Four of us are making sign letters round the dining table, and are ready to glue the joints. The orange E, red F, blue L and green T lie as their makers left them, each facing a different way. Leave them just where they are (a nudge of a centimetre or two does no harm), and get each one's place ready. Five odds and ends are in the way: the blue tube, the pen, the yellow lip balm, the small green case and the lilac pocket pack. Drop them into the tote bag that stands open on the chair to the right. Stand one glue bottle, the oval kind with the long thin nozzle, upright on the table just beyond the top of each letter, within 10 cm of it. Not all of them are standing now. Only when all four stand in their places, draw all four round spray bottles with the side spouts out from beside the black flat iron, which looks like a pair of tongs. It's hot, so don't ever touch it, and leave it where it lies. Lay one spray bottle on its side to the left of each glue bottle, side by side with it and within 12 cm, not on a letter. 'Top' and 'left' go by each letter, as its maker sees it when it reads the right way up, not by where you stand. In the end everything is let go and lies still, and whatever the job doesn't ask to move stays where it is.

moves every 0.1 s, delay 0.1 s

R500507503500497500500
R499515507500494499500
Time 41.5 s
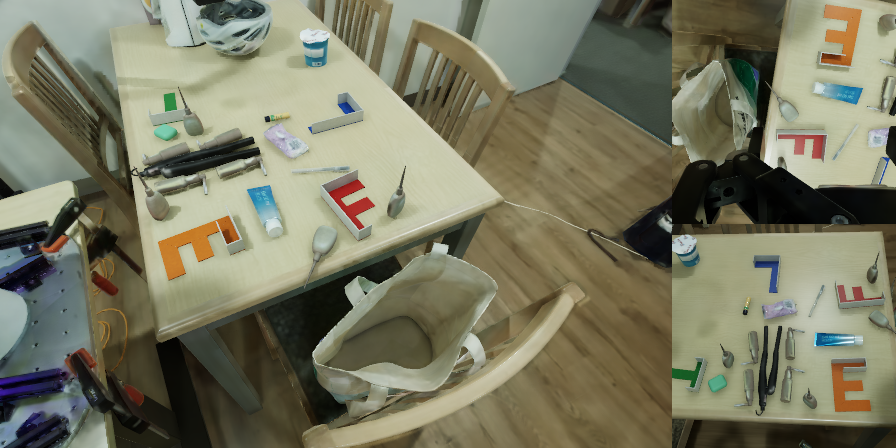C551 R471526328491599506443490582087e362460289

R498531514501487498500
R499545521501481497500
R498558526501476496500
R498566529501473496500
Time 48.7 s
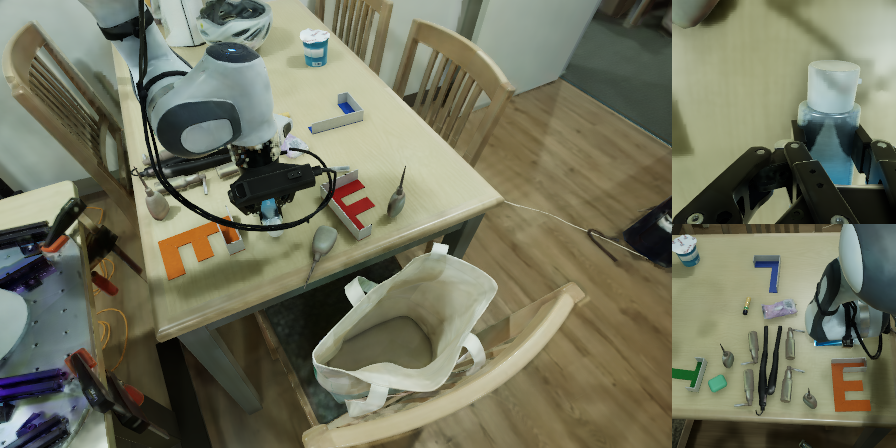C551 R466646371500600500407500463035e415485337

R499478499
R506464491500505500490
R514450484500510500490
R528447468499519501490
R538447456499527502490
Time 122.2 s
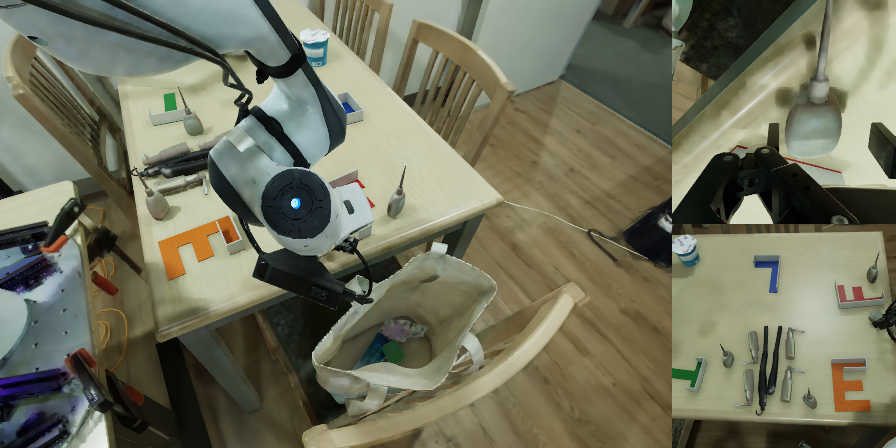C551 R493641353503586551407484532067e434490299

R507509506500499499460
R506509504500499499460
R504508503500499500460
R502505501500500500460
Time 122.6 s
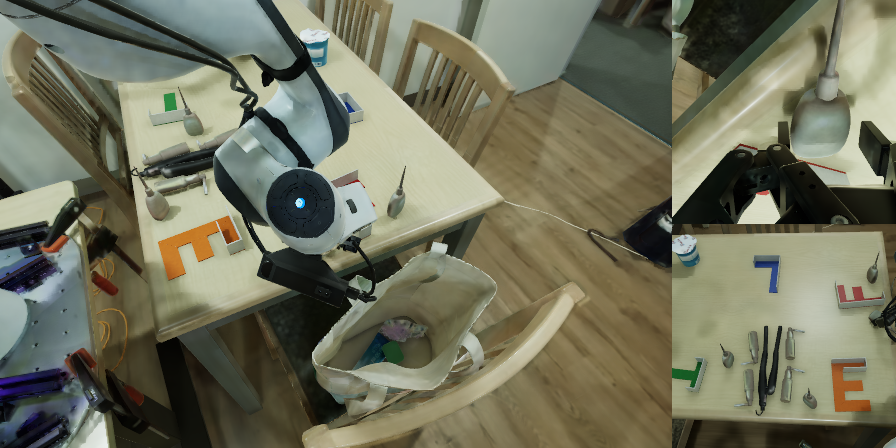C551 R494642355503586552406484531049e435492299

R501502499500500500460
R501500498499500500460
R500500498499500500460
R500500498499500500460
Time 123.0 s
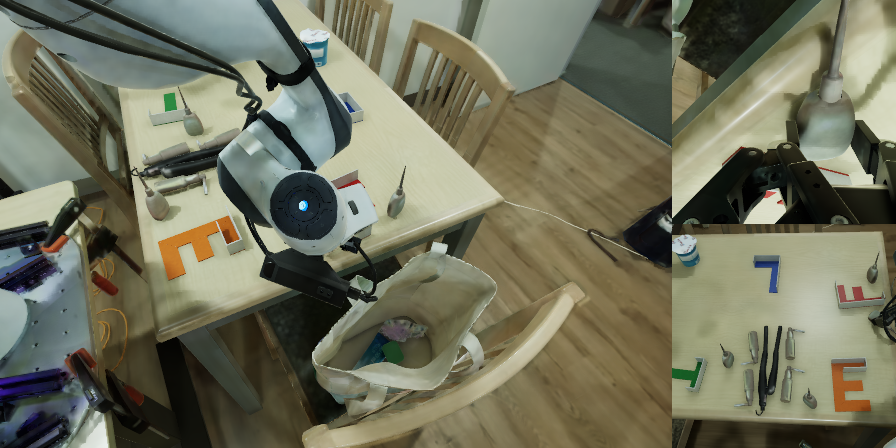C551 R495643355503585552406484531043e436493299

R500500498
R500500498
R500500498
R500500498
R500490498
R500480498
R497467505501505504490
R493455512502509508490
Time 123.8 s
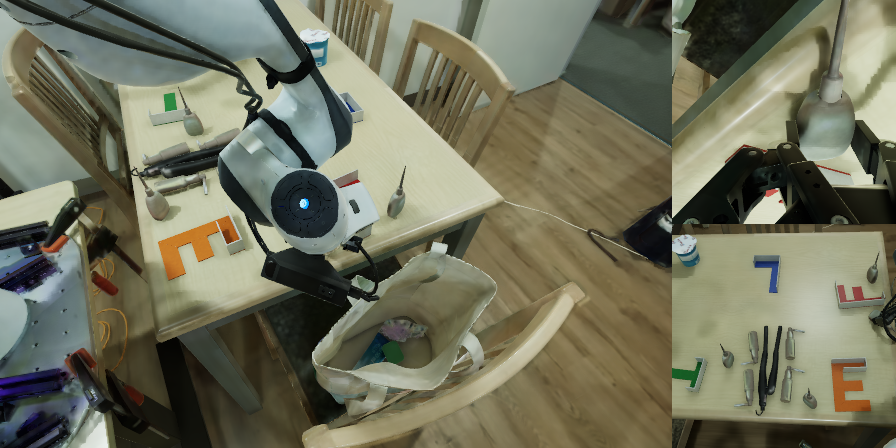C551 R496642355504586551406485532043e435491301

R486453528505518517490
R478455539507525523490
R472463546507529529490
R469470548508531532490
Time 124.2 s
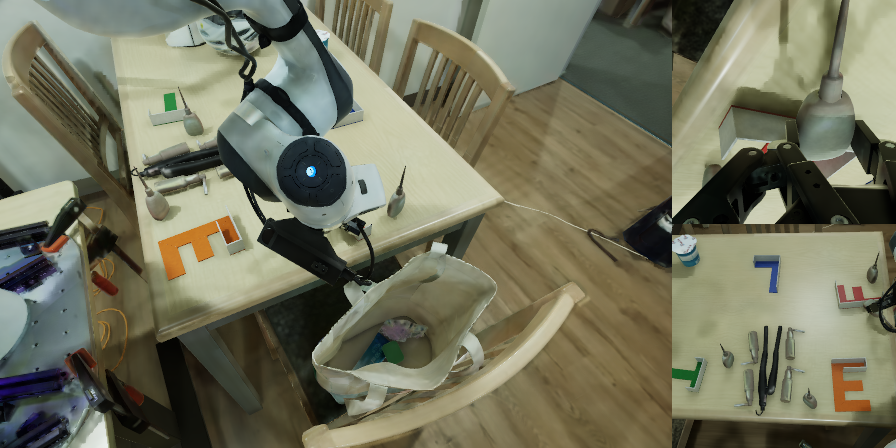C551 R496633364503583555416472546043e432488304

R469476547507532534490
R472479547507532534490
R475481548507532535490
R478482549507532536490
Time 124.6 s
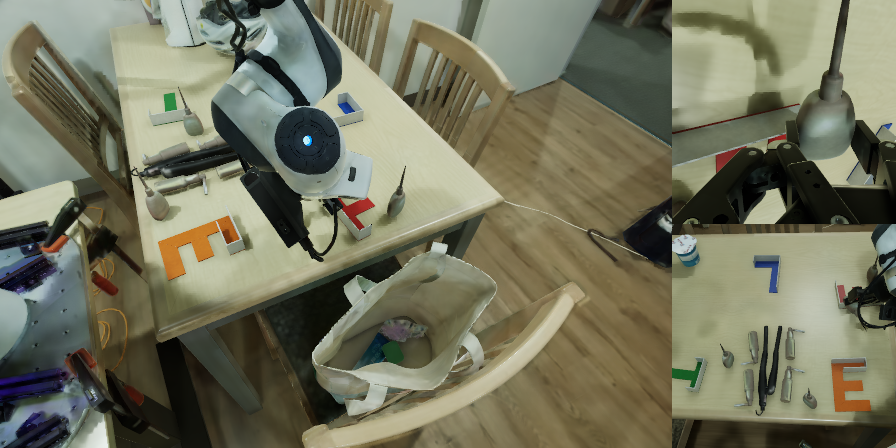C551 R489628381496578562452444567043e429486310

R480484551506531537490
R481487552506531537490
R482491553505530538490
R481494554505529539490
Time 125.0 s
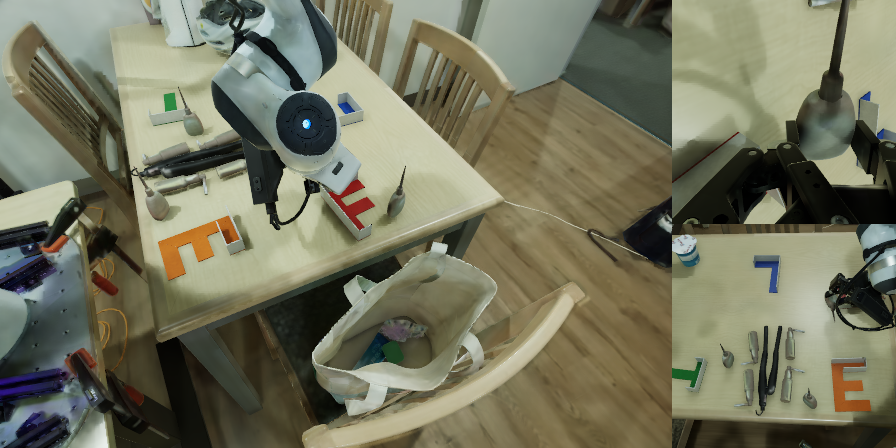C551 R484625396491572568495431572043e429487315

R482495555505528540490
R482495555504528541490
R483496556504527542490
R483496556504526543490
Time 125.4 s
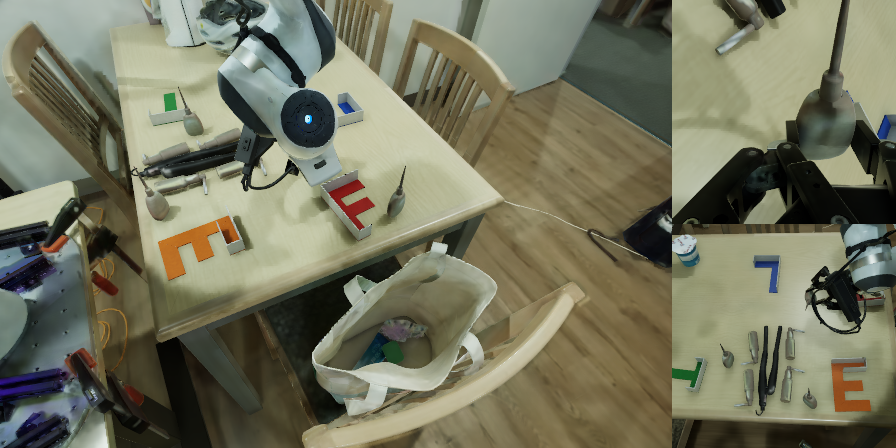C551 R479625411486566574539435565043e431491320

R483497557503525543490
R483498557503525543490
R484501557502524544490
R483502558502523545490
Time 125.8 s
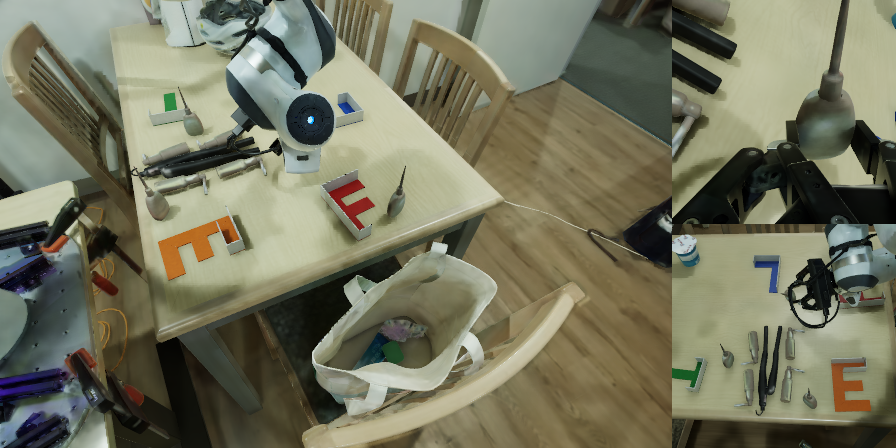C551 R474627427481558579575457550043e434498326

R485505554501520543490
R487507551501518540490
R491512540501514532490
R494515531502511525490
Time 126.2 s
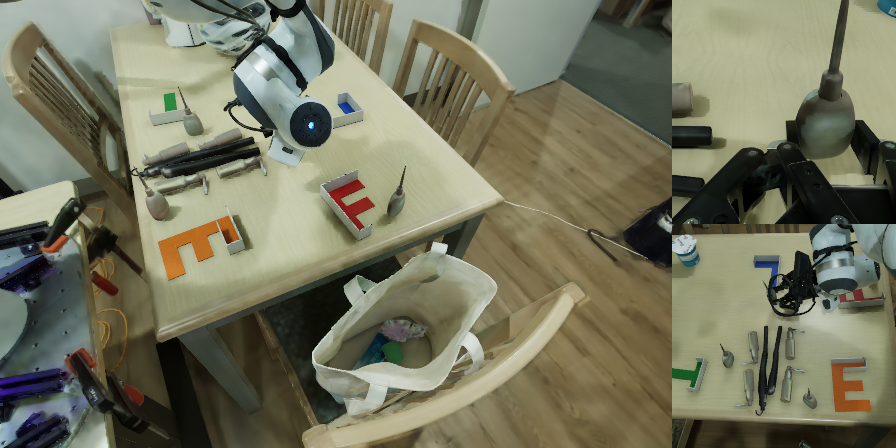C551 R470632440477552583593488534043e437507332

R497515520503507517490
R499513512503504512490
R501508508503502509490
R501503507503502507490
